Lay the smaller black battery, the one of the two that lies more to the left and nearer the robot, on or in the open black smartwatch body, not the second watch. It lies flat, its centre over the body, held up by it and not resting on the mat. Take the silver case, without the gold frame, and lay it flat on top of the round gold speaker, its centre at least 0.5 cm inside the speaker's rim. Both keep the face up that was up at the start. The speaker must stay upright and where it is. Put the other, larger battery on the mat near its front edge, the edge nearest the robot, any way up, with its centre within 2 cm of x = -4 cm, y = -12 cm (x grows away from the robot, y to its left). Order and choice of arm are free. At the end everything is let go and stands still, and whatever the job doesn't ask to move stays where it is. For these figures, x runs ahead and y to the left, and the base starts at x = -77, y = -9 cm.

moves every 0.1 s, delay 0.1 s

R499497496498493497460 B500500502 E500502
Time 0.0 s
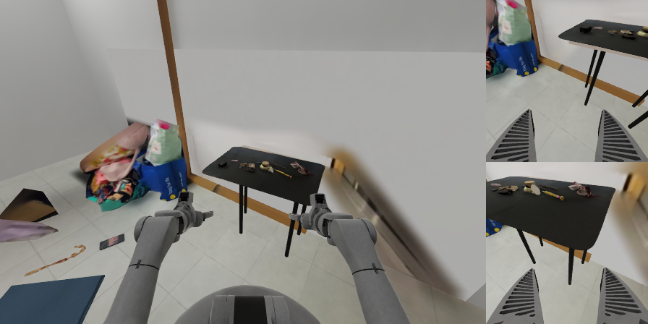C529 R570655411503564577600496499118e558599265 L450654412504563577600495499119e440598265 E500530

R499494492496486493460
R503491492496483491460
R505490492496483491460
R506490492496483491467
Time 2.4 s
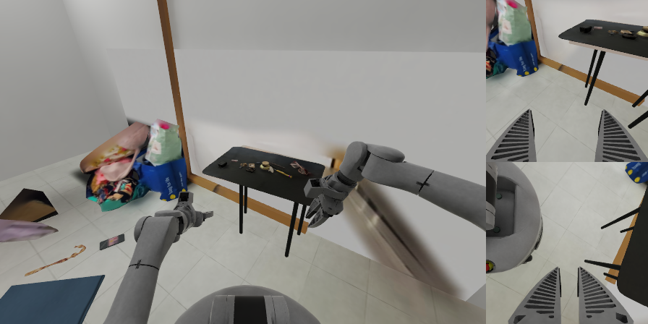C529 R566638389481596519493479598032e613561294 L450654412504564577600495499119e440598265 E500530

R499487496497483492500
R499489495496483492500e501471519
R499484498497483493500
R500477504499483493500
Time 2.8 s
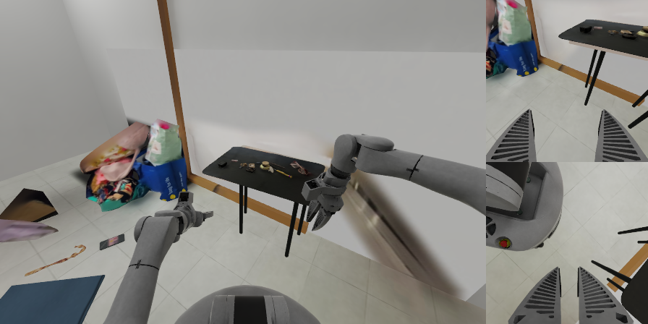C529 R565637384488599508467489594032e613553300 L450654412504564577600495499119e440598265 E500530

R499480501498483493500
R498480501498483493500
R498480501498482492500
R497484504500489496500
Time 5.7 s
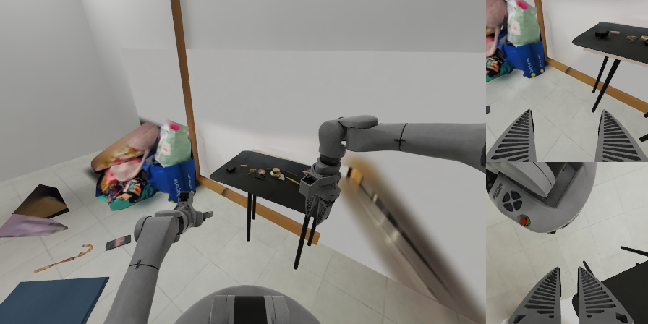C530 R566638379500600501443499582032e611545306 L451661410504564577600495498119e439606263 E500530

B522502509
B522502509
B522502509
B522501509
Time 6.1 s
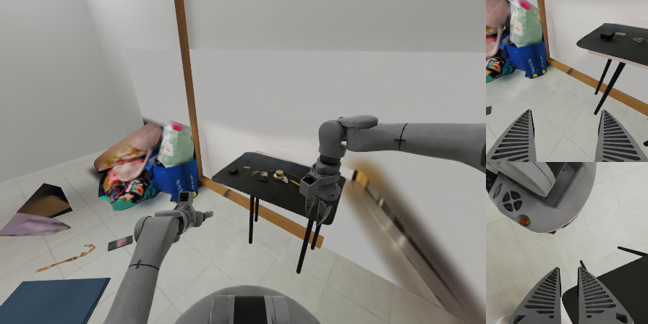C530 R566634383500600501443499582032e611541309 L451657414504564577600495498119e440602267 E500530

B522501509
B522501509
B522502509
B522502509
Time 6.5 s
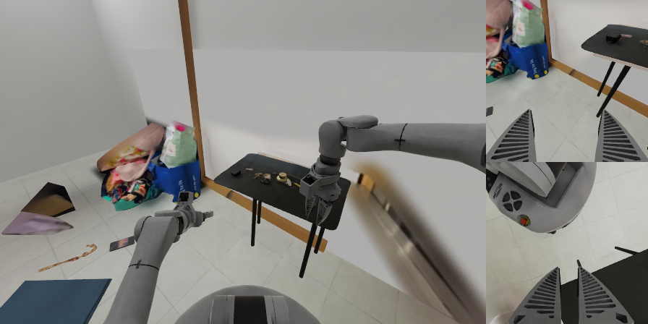C530 R562634382500600501443499582032e608542308 L448658413504564577600495499119e436603266 E500530

B522502509
B522502509
B522501509
B522501509
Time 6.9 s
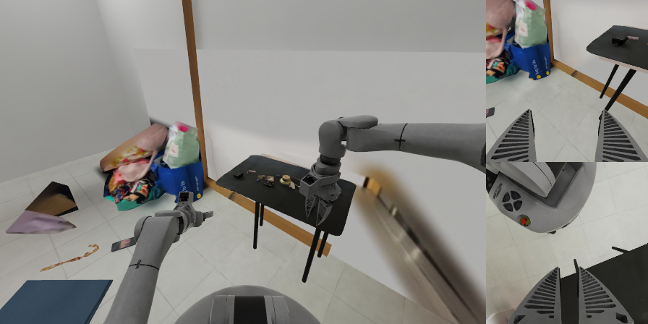C530 R564632384500600501443499582032e608539310 L449655416505564577600495498119e437600269 E500530

B522501509
B522501509
B522502510
B522502510
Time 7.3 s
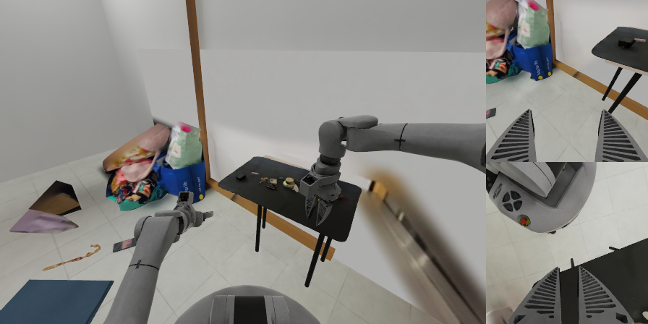C529 R564635381500600501444499583032e608542307 L450659414505564577600495497119e437604267 E500530

B522502509
B522502509
B522501509
B522501509
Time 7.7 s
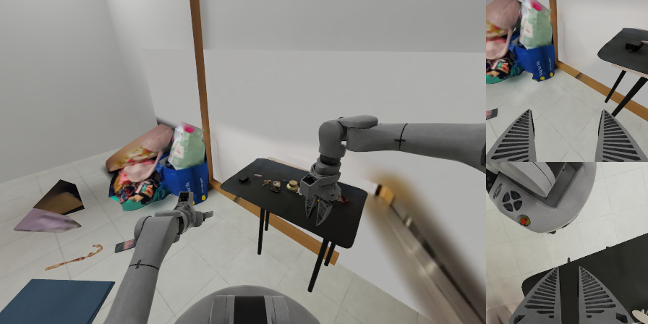C529 R566633384500600501442499581032e612540311 L451656414504564577600495499119e441601267 E500530

B523501509
B523501509
B523501509
B522502509
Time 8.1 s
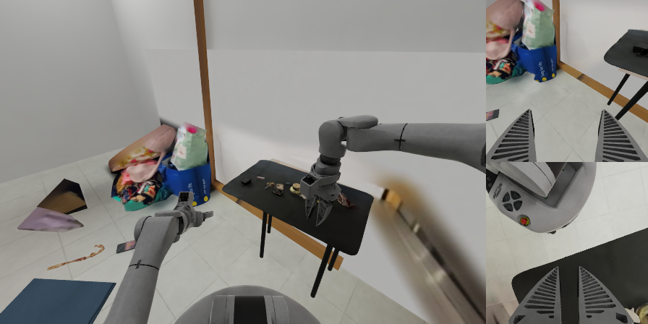C530 R567639382500600501443499582032e612546309 L452662414504564577600495498119e441607267 E500530

B522502509
B522502509
B522501509
B522501509
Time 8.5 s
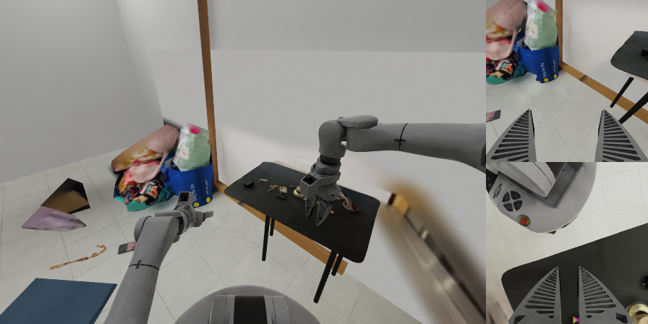C530 R563637380500600501443499582032e609544307 L449660411504564577600495498119e437605264 E500530

B522501509
B522501510
B522501510
B522501509
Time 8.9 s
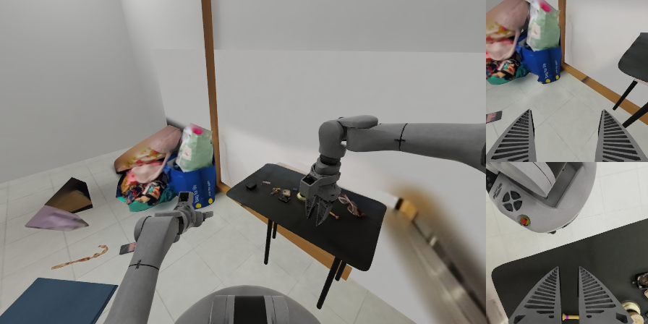C530 R564634382500600501443499582032e609541308 L449657413504564577600495498119e438602266 E500530

B522502509
B522502509
B522502509
B523501509
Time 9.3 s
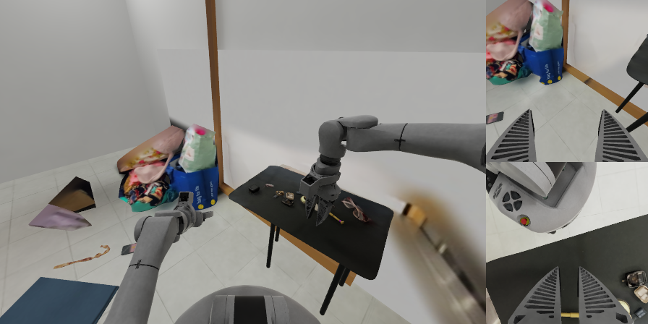C530 R564633382500600501443499582032e609540309 L450657413504564577600495498119e438602266 E500530

B523501509
B523501509
B523501509
B522501509
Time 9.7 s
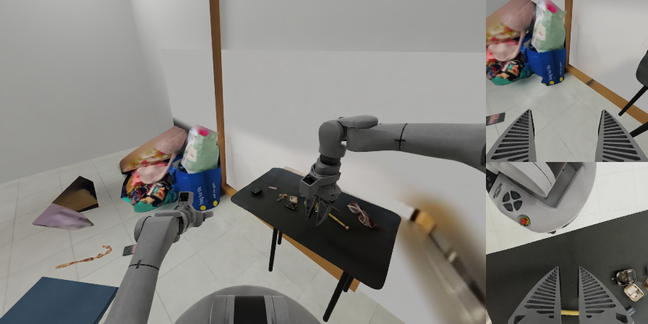C530 R560632384500600501442499582032e606539311 L445655415504564577600495499119e435600267 E500530

B522501509
B522501510
B522501509
B522501509
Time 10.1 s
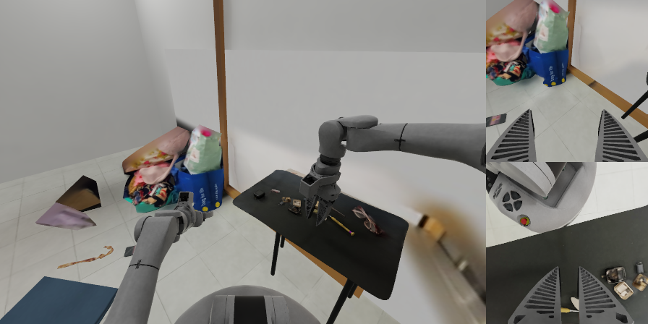C530 R561634383500600501443499582032e606542309 L447658414505564577600495498119e435603267 E500530

B522502509
B522502509
B522502509
B522501509
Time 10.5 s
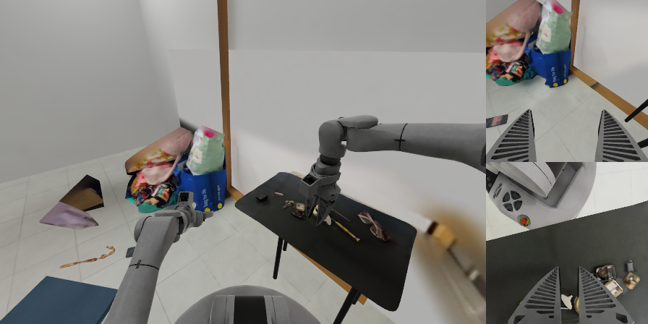C530 R564633384500600501442499581032e610540311 L449656414503564577600495500119e440601267 E500530

B523501509
B523501509
B523501510
B523501509
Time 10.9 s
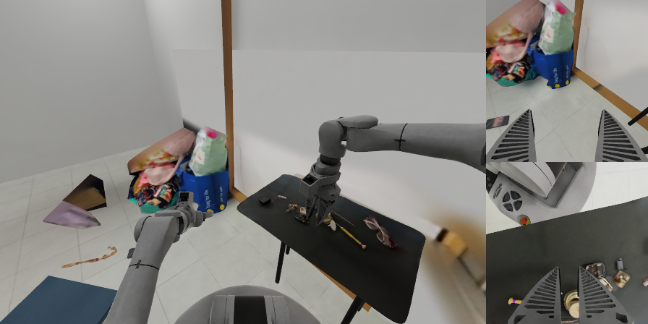C529 R564629386500600501443499582032e609536312 L449653418505564577600495498119e437597271 E500530

B522501509
B522501509
B522501509
B522501509
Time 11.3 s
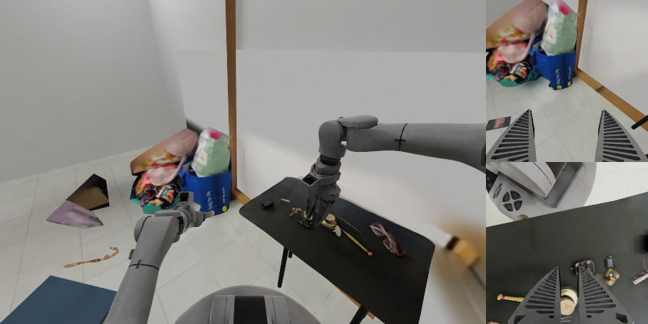C530 R564635384500600501443499582032e609542310 L449659415504564577600495499119e438604268 E500530

B522501509
B522501509
B522501510
B523501509
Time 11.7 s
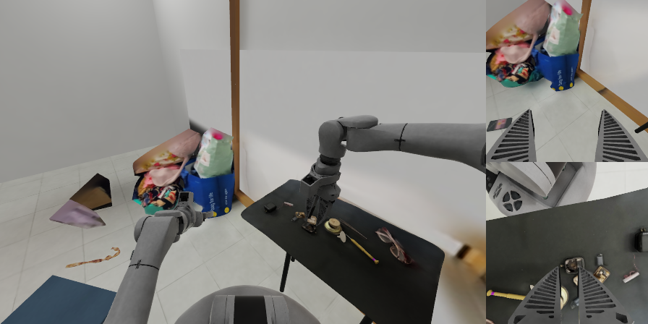C530 R566635380500600501443499582032e610542306 L451658412505564577600495498119e439603265 E500530

B523501509
B523501509
B523501509
B522501509
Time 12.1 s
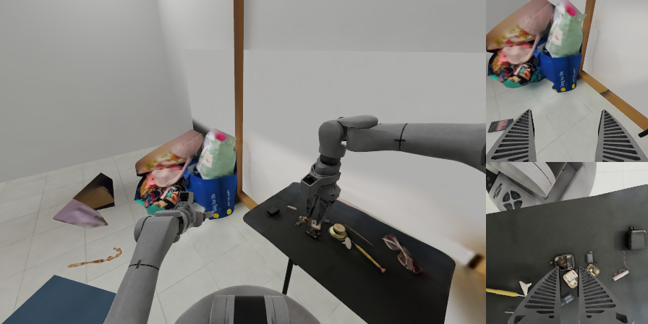C530 R562631380500600501442499582032e608538306 L447655411504564577600495499119e437600264 E500530

B522501509
B522501509
B522501509
B522501509
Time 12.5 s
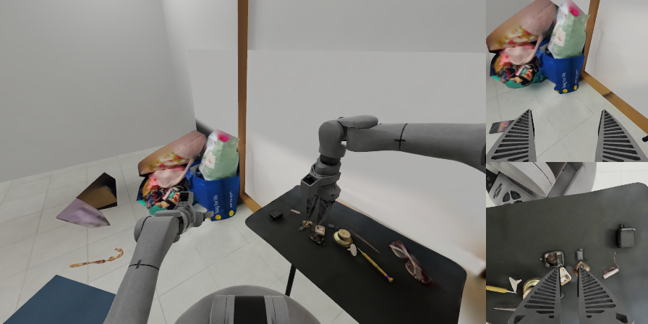C530 R563631383500600501442499582032e608539310 L448655414504564577600495499119e437600267 E500530

B522501509
B522501510
B523501510
B518501507
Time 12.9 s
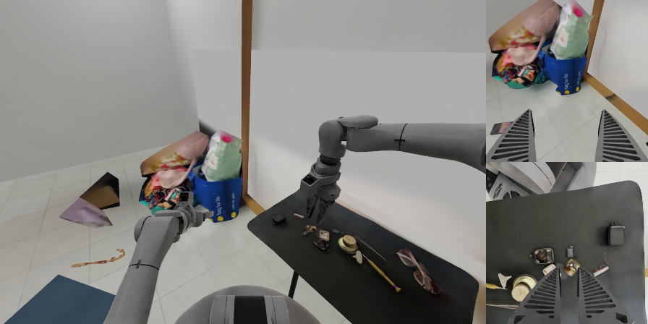C530 R560633383500600501443499582032e605541309 L446657415504564577600495498119e434602267 E500530

B513501503
B508501501
hold
hold
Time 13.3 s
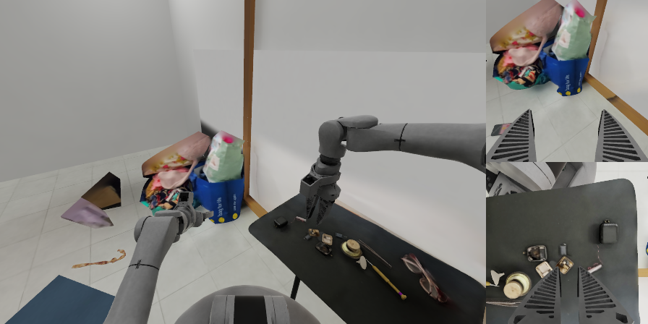C530 R562631380500600501444499583032e606538305 L448654412505564577600495497119e434599265 E500530

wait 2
R497505496
R495509492500499500500
R495513489
R495514490e503491499
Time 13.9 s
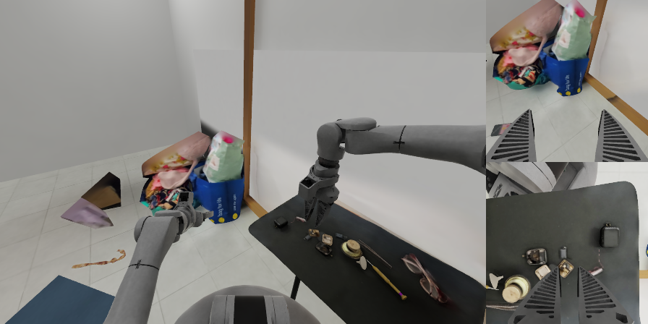C530 R560633377500600502443499582032e607538305 L448654412505564577600495497119e434599265 E500530

R496512491499499501500e503487501
R494501500
R494502499
R497503497
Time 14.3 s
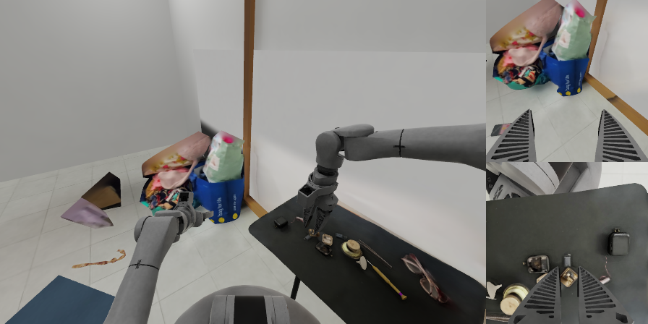C530 R559637374499600501442499582032e608535305 L448654412505564577600495497119e434599265 E500530

R498504498e500487502
R498505497e500485503
R497497505
R496500502
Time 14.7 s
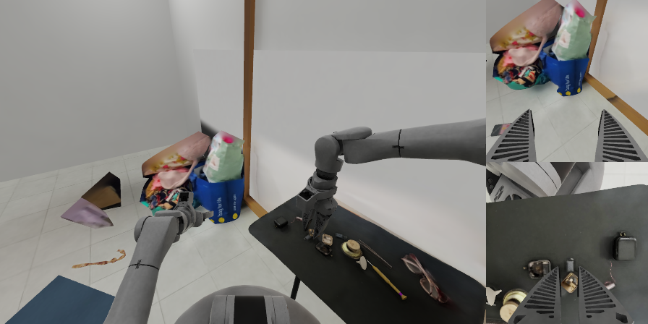C530 R558639373499600501442499582032e608532305 L448654412505564577600495497119e434599265 E500530

R497504498
R498504497e499491502
R499503497e499491502
R497496505
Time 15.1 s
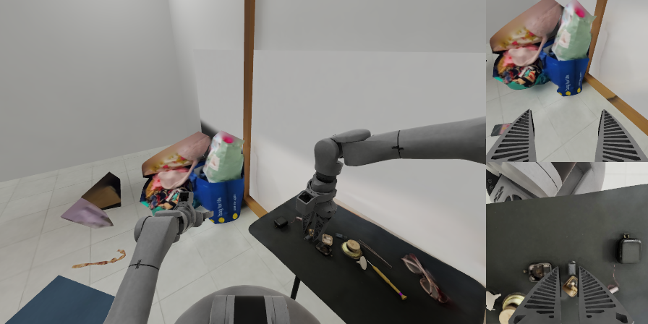C530 R558641371499600500442500582032e607531305 L448654412505564577600495497119e434599265 E500530

R497498503
R498499501
R498499501
R498499501
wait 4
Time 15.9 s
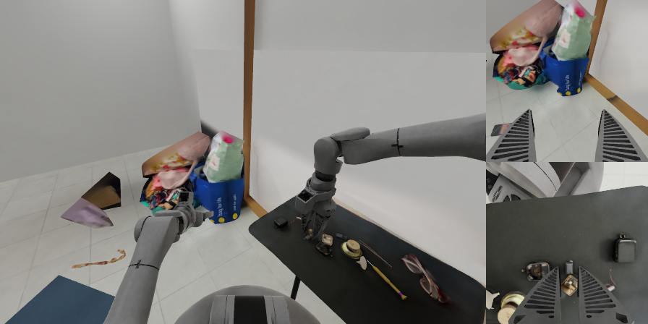C530 R557640372499600501442499582032e607530306 L448654412505564577600495497119e434599265 E500530

R500502501501499500500
R500504501
R501505500
R502507499e497495504
R502508499e496494504
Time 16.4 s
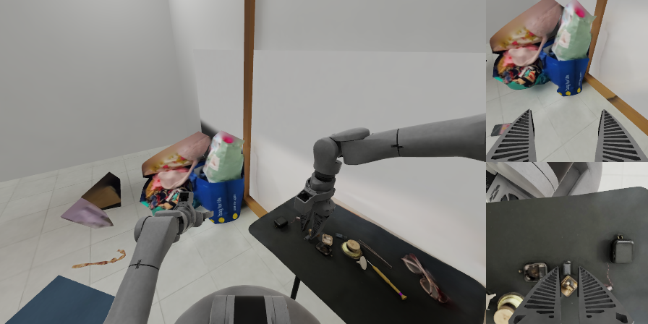C530 R557642372499600501442498581032e607530306 L448654412505564577600495497119e434599265 E500530

R500503502
R501504500
R502507498
R502508497
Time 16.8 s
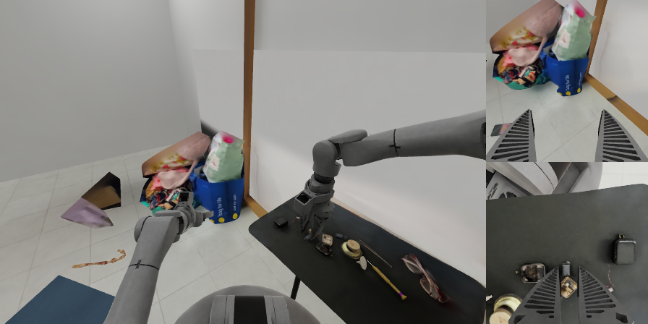C530 R557643373498600502442497581032e606528307 L448654412505564577600495497119e434599265 E500530

R502507496e497496503
R502506497e497494503
R501501502
R501502500
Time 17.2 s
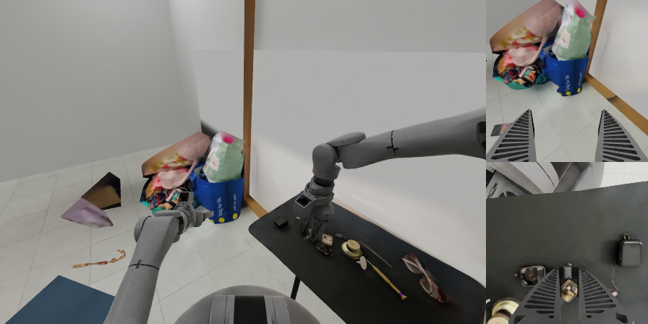C530 R557645373499600502442498581032e606528307 L448654412505564577600495497119e434599265 E500530

R502504498
R502505498
R502505497
R502506496
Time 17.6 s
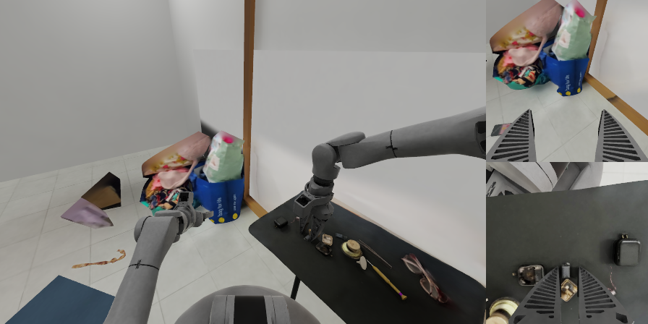C530 R557645373498600502442497581032e605528308 L448654412505564577600495497119e434599265 E500530

R502506497e497496503
R500500500
R500500500
hold
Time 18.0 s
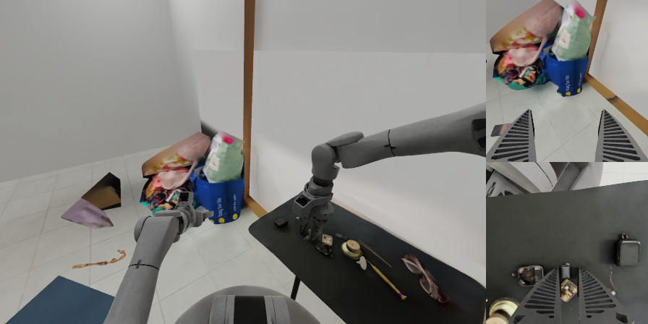C530 R556645374499600502442497581032e605526309 L448654413505563577600495497119e434599266 E500530

R502502498
R502502498
R502502498500500500495
R502502499500500500495
R501501500500501500493
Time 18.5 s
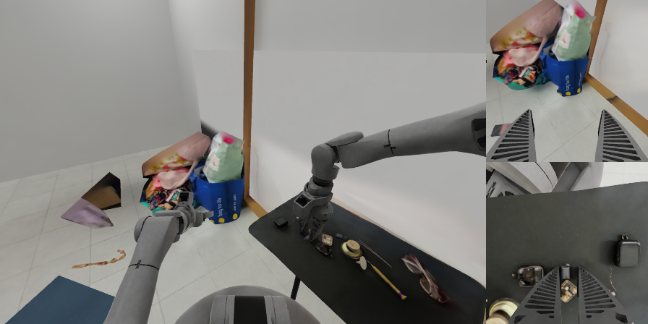C530 R556645374498600502442497581027e605526309 L448654413505563577600495497119e434599266 E500530

R501501500500501500493
R501501500500500500493
R500501500500500500493
R500501500500500500493
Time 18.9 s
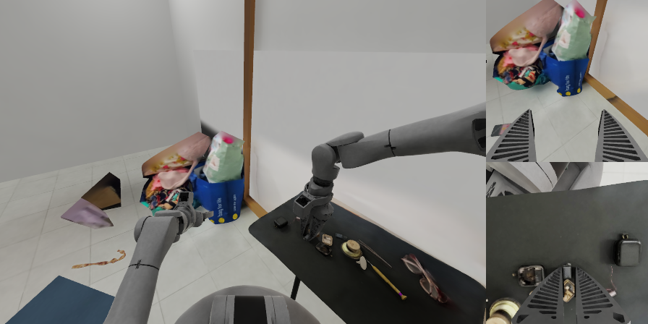C530 R557645374499600502442497581017e605526308 L448654413505563577600495497119e434599266 E500530

R500501500500500500493
R500501500500500500494
R500501500500500500495
R501501500500500500495
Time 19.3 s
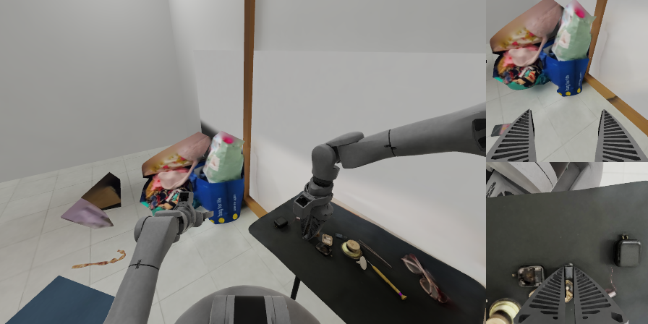C530 R557645374498600502442497581013e605526308 L448654413505563577600495497119e434599266 E500530

R501501500500500500495
R501494500500500500507
R501487500
R504484496500496500500
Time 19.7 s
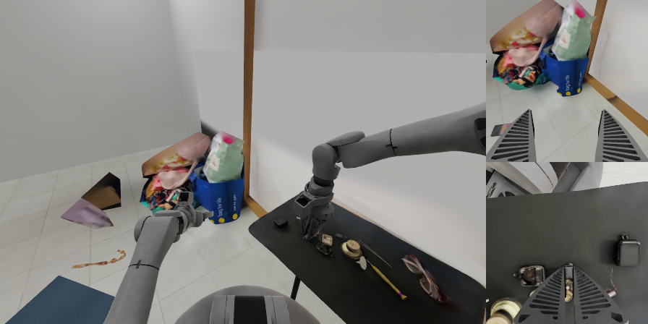C530 R557643373498600502442497581013e606525307 L448654413505563577600495497119e434599266 E500530

R507485492500493500500
R513490484500490500500
R516493481500490500500
R512495486499493500500
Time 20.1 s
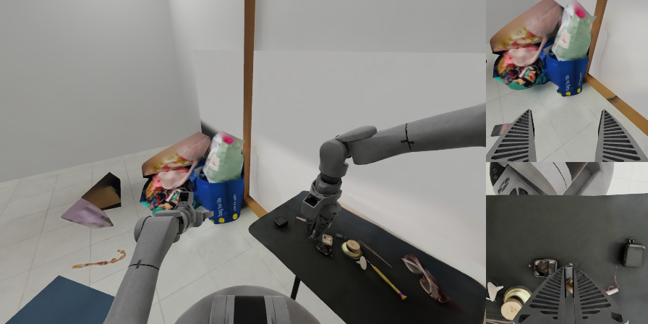C530 R562639367499600502432498573013e610522303 L448654413505563577600495497119e434599266 E500530

R509497489500494500500
R510500488500494500500
R508501489500494500500e506492493
R506500493500495500500e504492496
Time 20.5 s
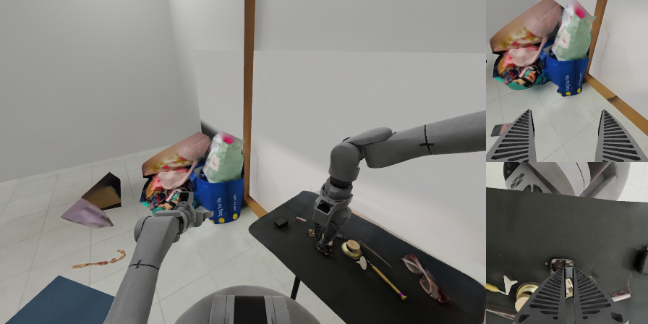C530 R566640361499600501427499568013e614521299 L448654413505563577600495497119e434599266 E500530

R503497497501496500500
R502499498
R502502498500498500500
R501503499
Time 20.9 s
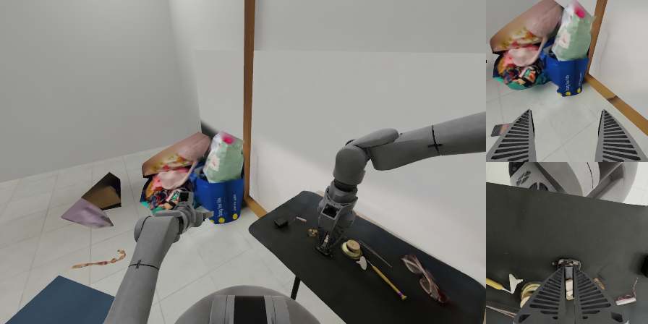C530 R567640360499600501424499565013e615519298 L448654413505563577600495497119e434599266 E500530

R501505499
R501506498
R502506497499499500500
R501504498
